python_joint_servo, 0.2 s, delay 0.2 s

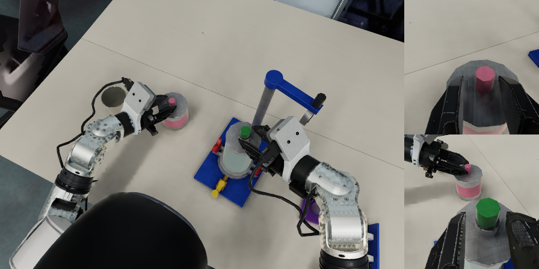R joints -58 -41 16 -8 42 51 46, 323 -1 195, 24 90 -37, 96 -26 -1, 33. L joints -15 31 17 -20 -20 44 -24, 346 211 90, 90 -29 -34, -30 -95 1, 30. Camera 92 -37 697, 34 21 -92, 52 -85 0
right.servo_j([-1.013, -0.721, 0.278, -0.143, 0.730, 0.894, 0.809])
right.gripper.move(0.033)
left.servo_j([-0.257, 0.537, 0.295, -0.355, -0.349, 0.762, -0.421])
left.gripper.move(0.030)

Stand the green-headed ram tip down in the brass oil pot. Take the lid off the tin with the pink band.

right.servo_j([-1.032, -0.674, 0.309, -0.124, 0.703, 0.884, 0.773])
left.servo_j([-0.298, 0.462, 0.243, -0.380, -0.308, 0.819, -0.293])
left.gripper.move(0.029)
